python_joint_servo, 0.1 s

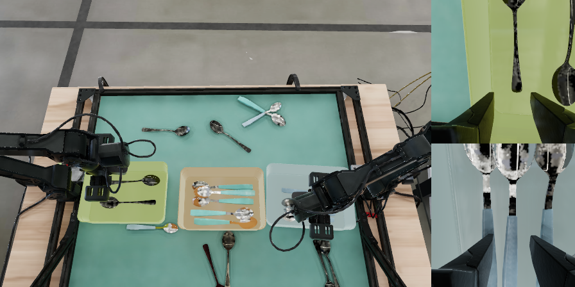R joints 20 77 35 -48 0 26, -63 -292 25, 1 0 -100, 100 -10 1, 29. L joints 6 61 42 -70 -7 6, 36 319 101, 12 -2 -99, -99 0 -12, 30. Camera -290 -16 1016, 42 2 -91, 0 -100 -2
right.servo_j([0.351, 1.343, 0.610, -0.834, 0.007, 0.457])
right.gripper.move(0.029)
left.servo_j([0.102, 1.063, 0.729, -1.215, -0.122, 0.104])
left.gripper.move(0.030)

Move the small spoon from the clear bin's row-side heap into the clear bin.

right.gripper.move(0.030)
